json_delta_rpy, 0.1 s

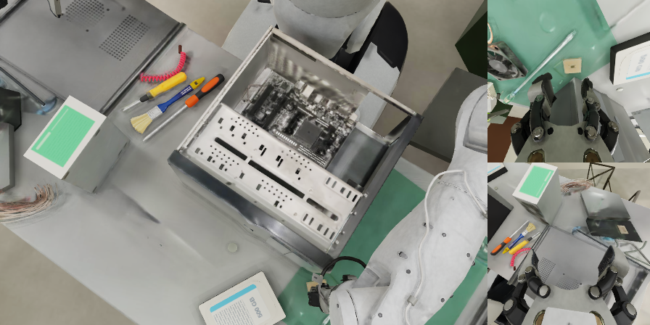R 347 -439 191, 73 33 -60, 39 -92 -3, 120. L 497 318 61, -5 -5 -100, 58 -81 1, 51. Camera 539 153 862, -22 -13 -97, -50 86 0

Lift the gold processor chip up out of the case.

{"left": {"position": {"x": 0.5, "y": -0.8, "z": -1.2}, "rotation": {"roll": 0.0, "pitch": 0.1, "yaw": 0.2}}}
